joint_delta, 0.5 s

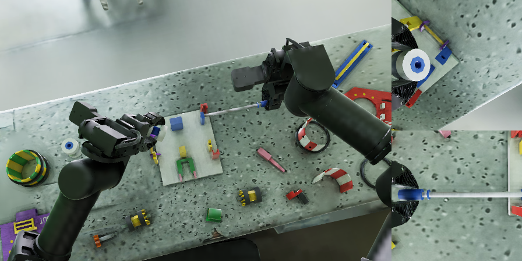R joints -63 -47 68 -90 17 36 85, 510 -285 60, -1 2 -100, 100 5 -1, 18. L joints -26 23 -31 -115 129 -4 90, 460 41 112, 29 -38 -88, 70 -54 47, 43. Camera 148 -13 1018, 31 -5 -95, -17 -99 0

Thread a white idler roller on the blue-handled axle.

R500500500500500500500482 L373448379600565232504457
